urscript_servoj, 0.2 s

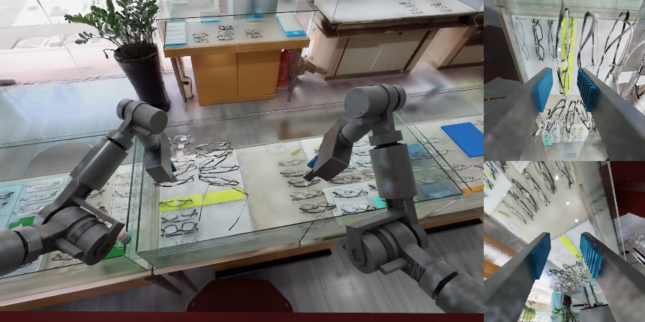R joints 149 -110 86 64 5 -114 -46, 440 -207 136, 10 24 -97, -92 39 0, 37. L joints -126 -103 114 -64 -7 96 -130, 476 227 56, 7 -8 -99, 98 21 5, 31. Torso joints 348. Base. Head 0 55. Camera 60 0 704, 59 0 -81, 0 -100 1
servoj([2.5957, -1.9197, 1.5027, 1.1110, 0.0867, -1.9916, -0.8008]) # right
rq_move(126) # right
servoj([-2.1994, -1.7906, 1.9882, -1.1178, -0.1170, 1.6719, -2.2694]) # left
rq_move(147) # left
set_torso([0.348])
set_base([0.000, 0.000, 0.0000])
set_head([-0.0001, 0.9585])

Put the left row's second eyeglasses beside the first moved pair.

rq_move(131) # right
servoj([-2.1868, -1.7655, 2.0325, -1.0624, -0.1502, 1.5963, -2.2865]) # left
rq_move(154) # left
set_base([0.000, 0.000, -0.0001])
set_head([0.0000, 0.9574])
